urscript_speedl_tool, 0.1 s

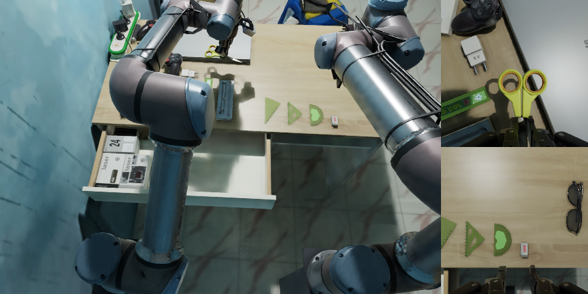R 374 786 615, 1 100 0, 100 -1 -8, 31. L -5 904 854, -9 100 5, 44 0 90, 14. Camera 997, -2 89 45, 100 2 0

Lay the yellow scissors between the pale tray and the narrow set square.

speedl(in_tool([0.000, 0.000, 0.000, 0.00, 0.00, 0.00]), a=5) # right
rq_move(165) # right
speedl(in_tool([-0.086, -0.120, -0.004, 0.13, 0.03, -1.32]), a=5) # left
rq_move(254) # left
